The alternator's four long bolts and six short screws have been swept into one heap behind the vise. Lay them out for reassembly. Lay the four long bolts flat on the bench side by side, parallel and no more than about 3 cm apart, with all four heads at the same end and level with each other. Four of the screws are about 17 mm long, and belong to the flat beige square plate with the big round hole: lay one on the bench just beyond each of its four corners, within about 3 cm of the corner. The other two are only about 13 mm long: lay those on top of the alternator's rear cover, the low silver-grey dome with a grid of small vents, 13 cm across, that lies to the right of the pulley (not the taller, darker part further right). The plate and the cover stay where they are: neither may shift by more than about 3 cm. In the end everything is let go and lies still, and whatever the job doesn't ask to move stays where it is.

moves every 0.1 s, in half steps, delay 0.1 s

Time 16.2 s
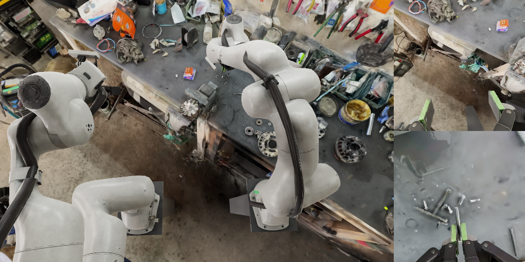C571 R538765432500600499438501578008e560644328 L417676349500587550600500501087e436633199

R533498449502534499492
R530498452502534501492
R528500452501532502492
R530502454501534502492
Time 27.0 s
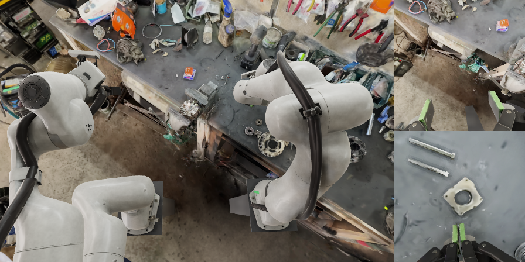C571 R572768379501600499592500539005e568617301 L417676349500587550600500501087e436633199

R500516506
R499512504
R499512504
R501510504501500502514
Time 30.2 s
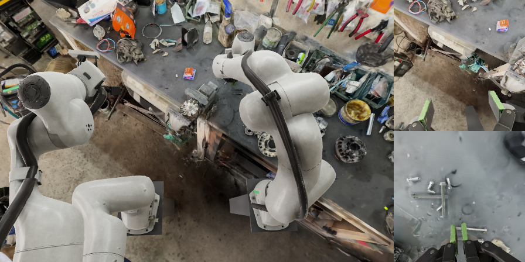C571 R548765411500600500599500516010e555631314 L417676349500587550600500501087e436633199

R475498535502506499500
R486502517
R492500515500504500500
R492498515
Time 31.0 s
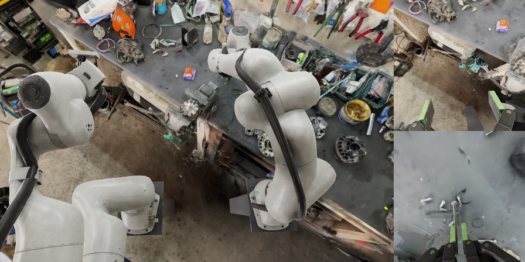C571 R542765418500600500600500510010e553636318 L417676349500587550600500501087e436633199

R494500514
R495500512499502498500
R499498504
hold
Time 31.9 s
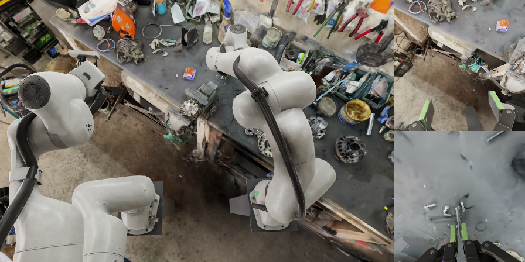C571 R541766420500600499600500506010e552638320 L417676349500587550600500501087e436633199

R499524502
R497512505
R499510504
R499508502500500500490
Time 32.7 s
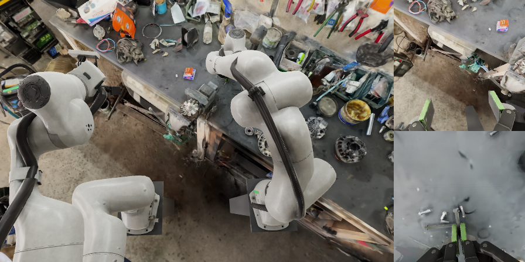C571 R541771420501600500600499505007e551640321 L417676349500587550600500501087e436633199

R500480500500500500493
R499466498
R501460498
R501476496
R503494497
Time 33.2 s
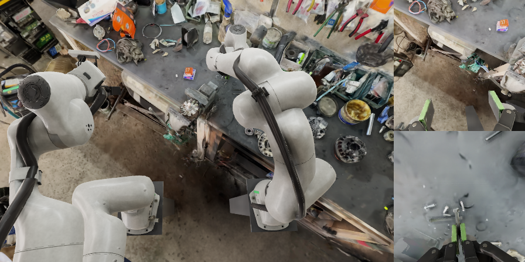C571 R541765420500600500600500505007e552637319 L417676349500587550600500501087e436633199

R503504497
hold
hold
hold
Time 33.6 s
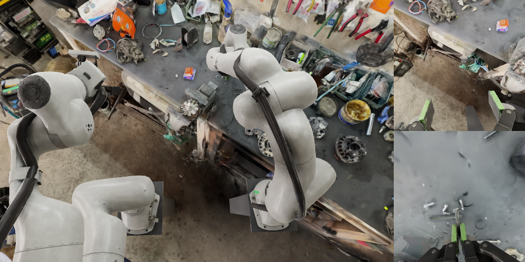C571 R541765420500600499600500505007e552637318 L417676349500587550600500501087e436633199

R504498478502514499493
R508500456502528499493
R517500445501530502493
R523498451501530502493
R518498476500564500493
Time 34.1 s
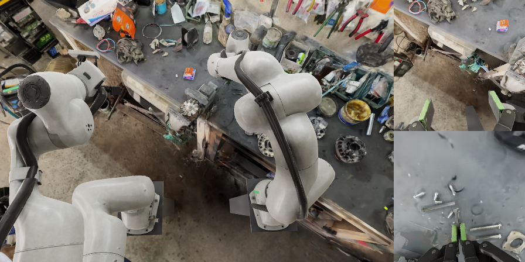C571 R544765412500600500599500486007e552633314 L417676349500587550600500501087e436633199

R503500491500598500493
R490502503500606500493
R499502502500606500493
R502500501499608498493
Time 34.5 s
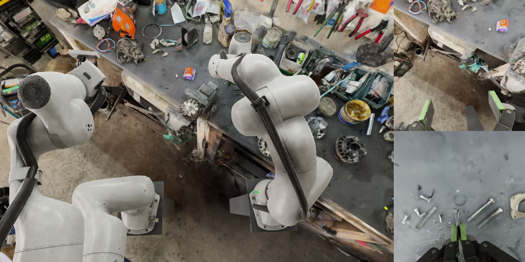C571 R545765409500600500567500426007e549632312 L417676349500587550600500501087e436633199

R498498501499608498493
R516504499500574500493
R539506499500538500493
R537504499500516500493
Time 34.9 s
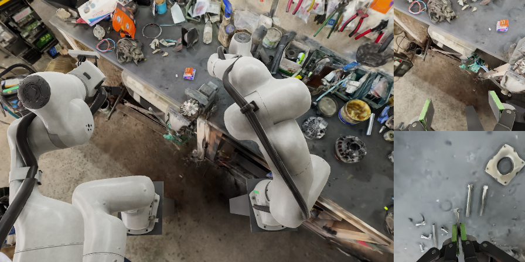C571 R547765409501600500509500400007e545634310 L417676349500587550600500501087e436633199

R522508504500514500493
R510514507501516502493
R522518510500516500493
R517512509500512500493
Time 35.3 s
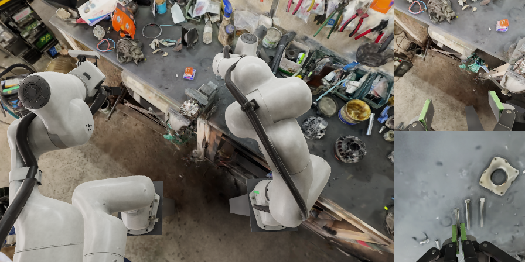C571 R553767410501600500497500400007e545634312 L417676349500587550600500501087e436633199

R501510504
R496514501
R499518502
R499516504
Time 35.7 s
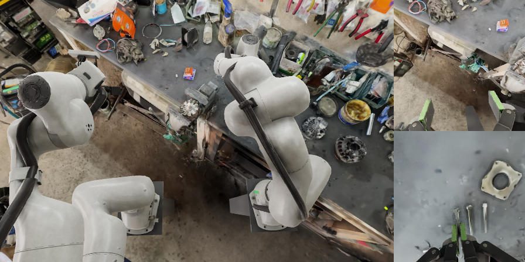C571 R554769410501600500493500400007e545636313 L417676349500587550600500501087e436633199

R499514504
R497514505
R497510503501500502514
R499506502
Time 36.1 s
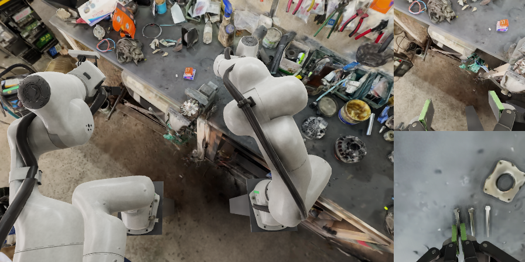C571 R554771410501600500493500400007e545637314 L417676349500587550600500501087e436633199

R498504501
R501504502500498500495
R499502502500498500490
R499502502500500500493
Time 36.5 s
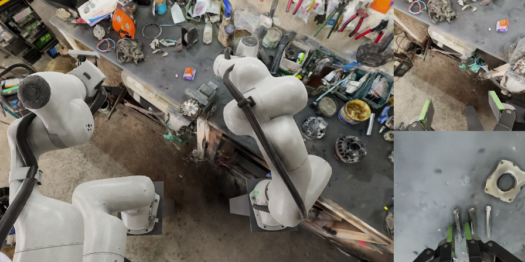C571 R554772410501600500493500400015e545638315 L417676349500587550600500501087e436633199

hold
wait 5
R500484500
R500468500
R481460506500498500505
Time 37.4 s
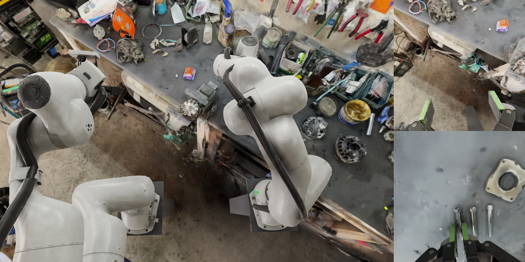C571 R554770411500600500493500400012e545638315 L417676349500587550600500501087e436633199

R460464512500496500505
R444482521499494498500
R443494525
R449500525499496498500
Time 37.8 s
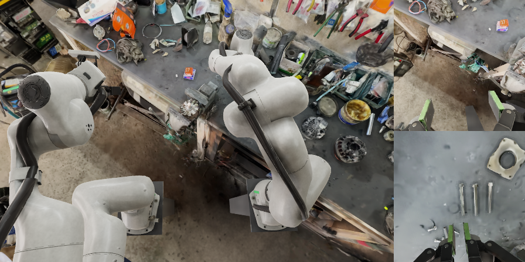C571 R545764414500600500496500400017e544636313 L417676349500587550600500501087e436633199

R456500519
R467498514
R484498509
R488500508500498500500
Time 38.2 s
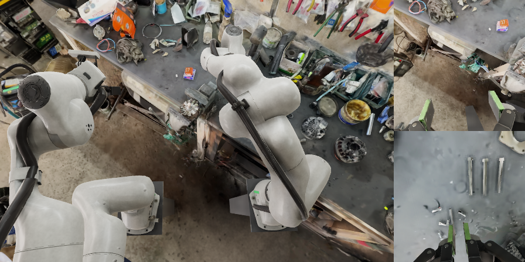C571 R537765418500600500498500400017e542640314 L417676349500587550600500501087e436633199

R485500506
R481500508
R485500506499498498500
R487500506
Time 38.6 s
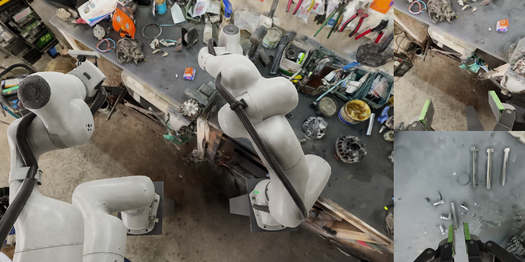C571 R533765420500600500499500400017e541642315 L417676349500587550600500501087e436633199

R487498506
R487498506
R491500505
R497500503
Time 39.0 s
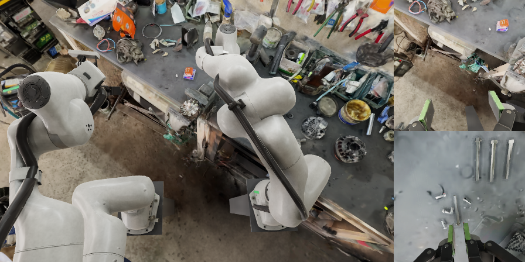C571 R530765421500600500499500400017e540643316 L417676349500587550600500501087e436633199

hold
hold
hold
hold
hold
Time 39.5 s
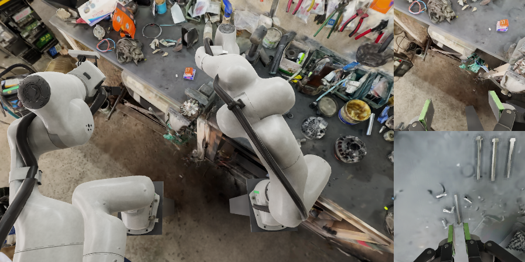C571 R530765421500600500499500400017e540643316 L417676349500587550600500501087e436633199

hold
R499514498498498501500
R499530498498496501500
R501538502
R500534506
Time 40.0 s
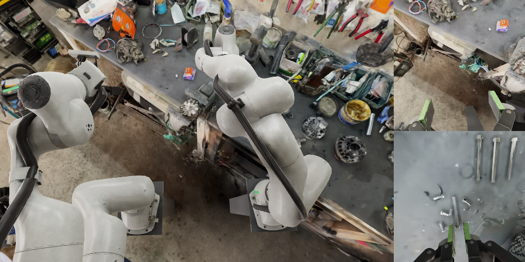C571 R530768420501600499501499400017e540645317 L417676349500587550600500501087e436633199

R497518505
R497512505
R499506502502498501483
R499506502502498501483
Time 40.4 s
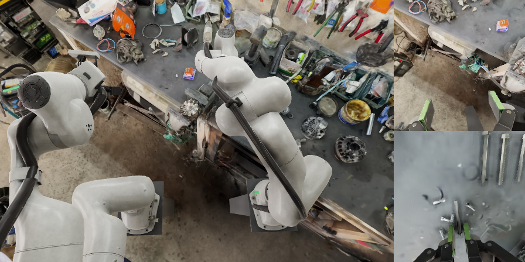C571 R530772421500600499501499400016e539647319 L417676349500587550600500501087e436633199

R500502500500500500486
R499502498500500500493
R501490498500500500493
R502480499500500500493
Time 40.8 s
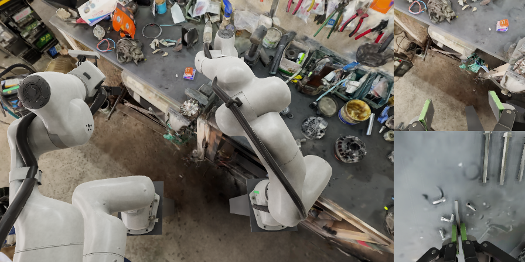C571 R530772421500600500501500400007e540647319 L417676349500587550600500501087e436633199

R501460498
R501448496
R501466496
R503492495
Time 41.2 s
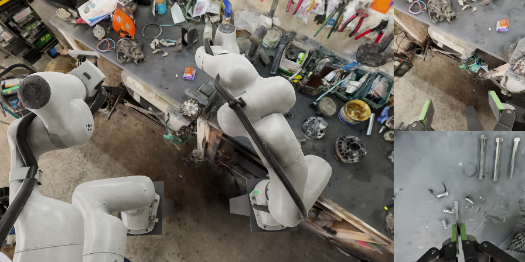C571 R530765421500600500502500400007e541644317 L417676349500587550600500501087e436633199

R504508499
hold
hold
hold
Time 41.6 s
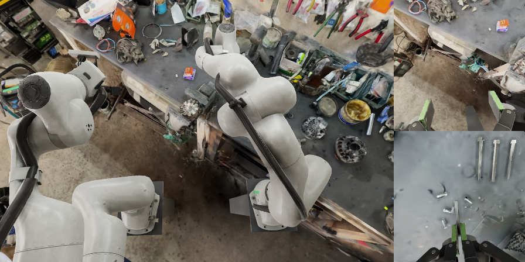C571 R530765421500600499502499400007e541643317 L417676349500587550600500501087e436633199

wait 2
R499500498500454500493
R499500498500406500493
R501500502501392502493
R506500505501392502493
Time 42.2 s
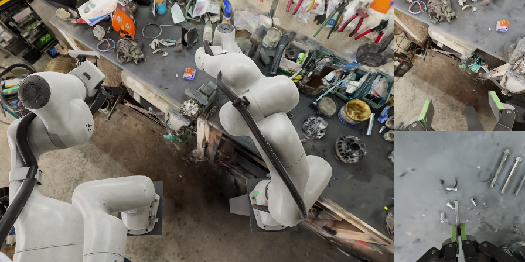C571 R530764421501600499545499411007e543642317 L417676349500587550600500501087e436633199

R502502501501392502493
R500502500501392502493
R501502502501392502493
R501500502500392500493
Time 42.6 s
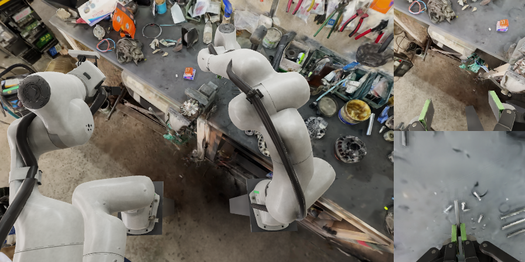C571 R530765421501600500596499472007e550639320 L417676349500587550600500501087e436633199

R501500502500392500493
R500500500501392502493
R501500502501392502493
R502500501501392502493
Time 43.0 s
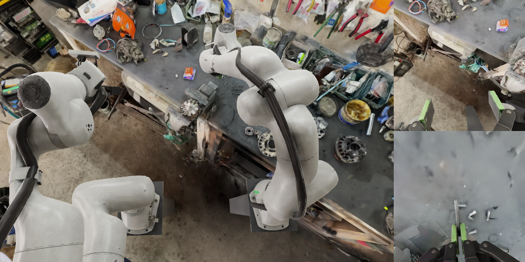C571 R530764421501600500586499551007e556638322 L417676349500587550600500501087e436633199

R524500497500426500493
R550500494501460502493
R566500491500468500493
R557500489501468502493
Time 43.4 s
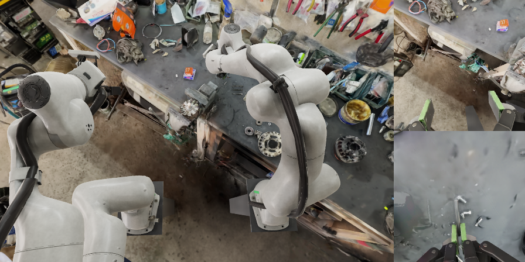C571 R537765420501600500551500586007e562636323 L417676349500587550600500501087e436633199

R555500490500468500493
R559500489501468502493
R560500491501468502493
R554502492502470501493
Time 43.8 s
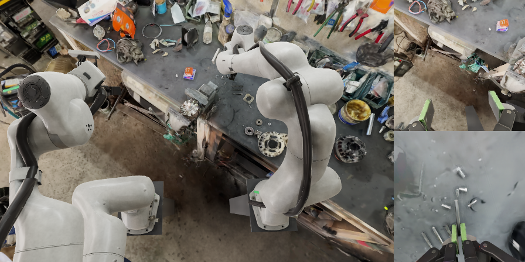C571 R550765418500600499530501595007e568633322 L417676349500587550600500501087e436633199

R532502495502480499493
R522510496500484500493
R520514496500482500493
R529518498501482502493
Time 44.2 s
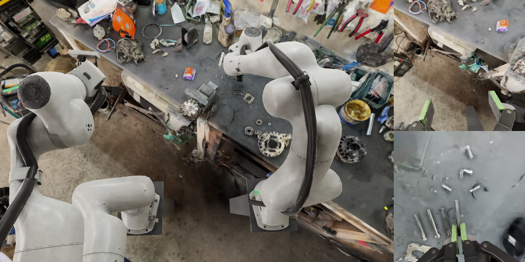C571 R557766417500600500514500599007e572631321 L417676349500587550600500501087e436633199

R521516500502486501493
R505514503500494500493
R499516502
R497516505
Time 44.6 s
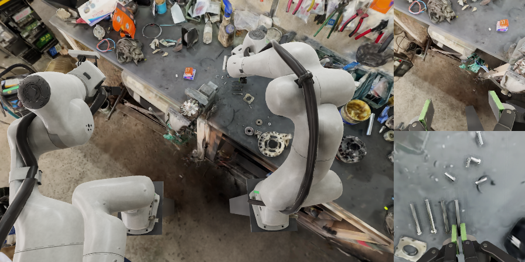C571 R560769416500600500507500600007e574632322 L417676349500587550600500501087e436633199

R499514504
R500512506
R501512504
R501508504502500501514
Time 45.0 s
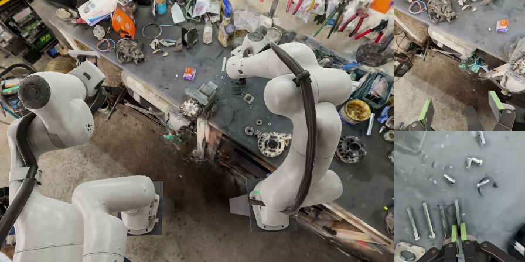C571 R560772416500600499507501600007e574634324 L417676349500587550600500501087e436633199

R501504504
hold
R498500501500498500495
R499500502500498500490
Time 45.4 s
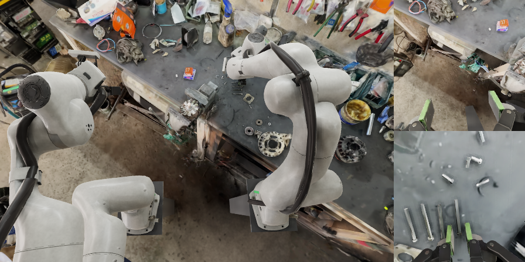C571 R560772416500600500507500600020e574634324 L417676349500587550600500501087e436633199

R499500502500500500492
hold
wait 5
R500484500
R500468500
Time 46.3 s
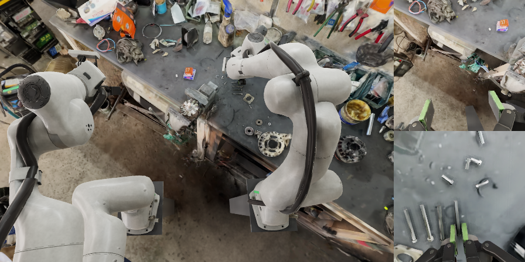C571 R560772417500600500507500600011e574634324 L417676349500587550600500501087e436633199

R479458506500492500500
R460462512500486500500
R441482519500484500500
R440494522500484500500
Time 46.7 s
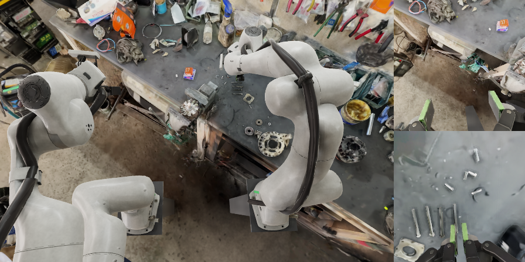C571 R554765419500600500500500600011e573632322 L417676349500587550600500501087e436633199

R436502525498484501500
R436502525498484501500
R443498525499486498500
R454500520499488498500
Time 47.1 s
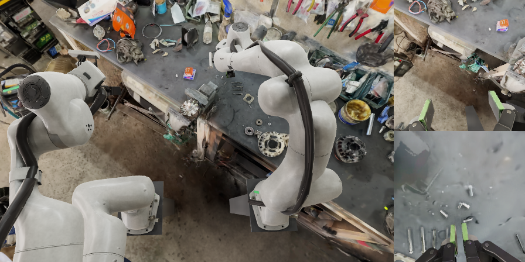C571 R541765423500600500489500599011e569637325 L417676349500587550600500501087e436633199

R462500513500490500500
R479500508
R485500506500496500500
R481500508500494500500
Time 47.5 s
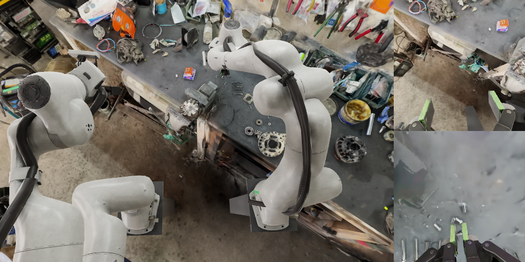C571 R535765426500600500483500599011e567640327 L417676349500587550600500501087e436633199

R478500509
R483500505500496500500
R487500504
R485500505500496500500
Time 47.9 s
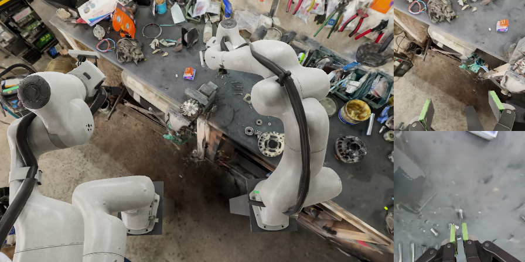C571 R531765427500600500480500598011e566642328 L417676349500587550600500501087e436633199

R485500506500496500500
R487500506500496500500
R492500502
R496502499
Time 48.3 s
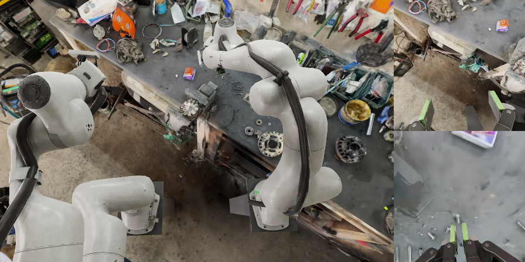C571 R529765428500600500478500598011e565643329 L417676349500587550600500501087e436633199

hold
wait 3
R500516500
R500532500499498498500
R499538502
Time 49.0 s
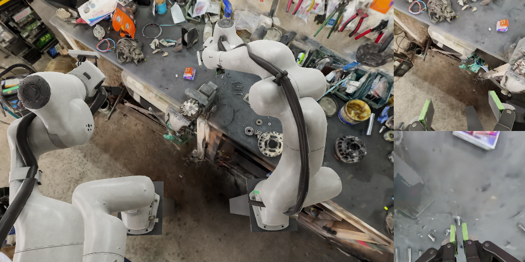C571 R528767428500600499478500597011e565644329 L417676349500587550600500501087e436633199

R497530505
R499514504
R501510502
R501506502502500499489
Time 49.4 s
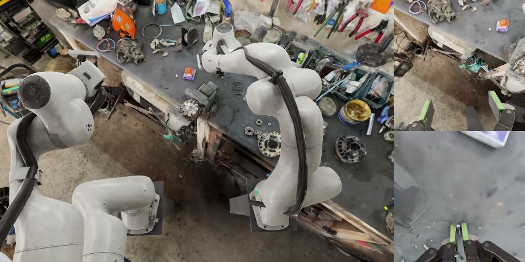C571 R528772428500600499477501597011e564647331 L417676349500587550600500501087e436633199

R501504502502500499489
R500502500500500500491
hold
R500492500
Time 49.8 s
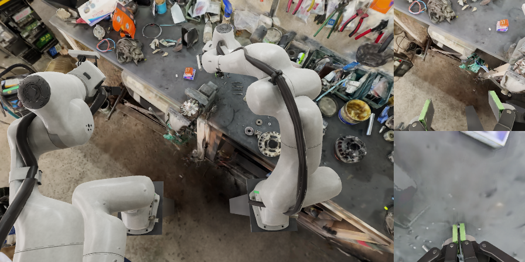C571 R528772429500600500477500597005e564647331 L417676349500587550600500501087e436633199

R501482498
R501460498
R501446498
R499464496
R499492496
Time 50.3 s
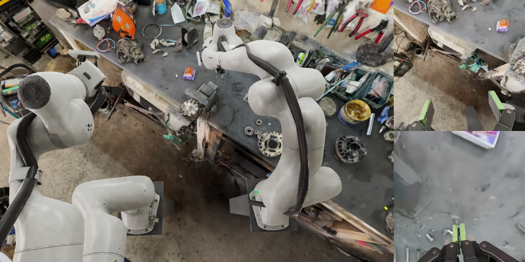C571 R528765429501600500477500597005e564644329 L417676349500587550600500501087e436633199

R499508496
hold
R498496501
hold
